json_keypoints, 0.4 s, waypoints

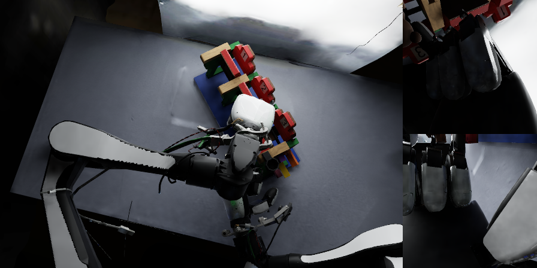R 318 -74 120, 62 -24 -75, -58 -78 -23, 89, tips 39 130 73, 43 12 81, 26 78 11, 41 75 -2, 54 74 -18. L 394 -24 186, -5 -55 -84, 100 -2 -5, 28, tips 39 -98 75, 40 -43 78, 23 -72 15, 36 -75 1, 52 -72 -12. Camera 174 47 985, 24 6 -97, 25 -97 0
{"right": {"points": [243.7, -45.5, 209.5, 349.5, -31.0, 132.3, 286.5, -116.4, 107.0], "thumb": [38.8, 129.7, 73.2], "index": [43.5, 11.6, 80.6], "middle": [25.7, 77.5, 10.6], "ring": [41.0, 74.8, -2.4], "little": [54.0, 73.6, -18.2]}, "left": {"points": [399.8, 41.5, 286.5, 417.9, -24.5, 185.1, 370.2, -23.8, 187.3], "thumb": [39.5, -97.9, 75.3], "index": [39.8, -43.3, 77.9], "middle": [23.4, -72.4, 14.5], "ring": [36.4, -74.7, 0.7], "little": [52.5, -72.3, -11.7]}}

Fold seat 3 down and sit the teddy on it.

{"right": {"points": [243.6, -45.4, 209.5, 350.9, -29.2, 132.8, 285.1, -118.3, 106.5], "thumb": [38.9, 129.2, 73.3], "index": [43.7, 12.4, 80.6], "middle": [25.6, 77.5, 10.5]}, "left": {"points": [402.3, 34.7, 282.0, 408.6, -31.0, 181.3, 388.7, -30.7, 181.8], "thumb": [39.5, -98.0, 75.4]}}
